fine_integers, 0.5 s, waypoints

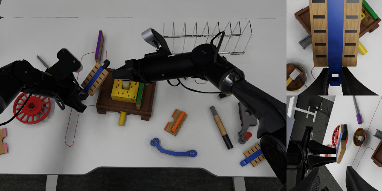R 339 57 225, 8 89 -45, 26 -45 -85, 33. L 315 175 154, 23 -41 -88, -73 -68 13, 16. Camera -7 -10 853, 42 1 -91, 2 -100 -1
33870,5700,22469,-20335,-2210,-2526,3299,31535,17474,15402,25690,-10710,5562,1552

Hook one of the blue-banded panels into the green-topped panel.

33820,5770,22391,-20335,-2158,-2427,3400,31760,16279,17202,25264,-10669,6113,0
